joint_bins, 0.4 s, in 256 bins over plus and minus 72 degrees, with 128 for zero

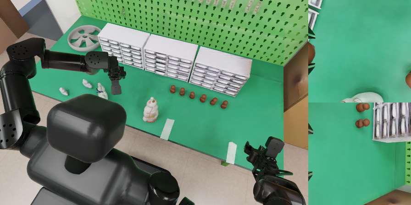R joints 131 -72 -92 -108 -90 1 1, 395 -562 194, 76 2 -64, 3 -100 0, 53. L joints -102 49 -121 -107 -24 6 -67, 514 233 198, 37 20 -91, -48 88 0, 34. Camera -16 -218 1040, 46 20 -87, 39 -92 0

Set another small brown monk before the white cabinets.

128 128 128 128 128 128 128 128 152 120 151 129 147 185 144 0
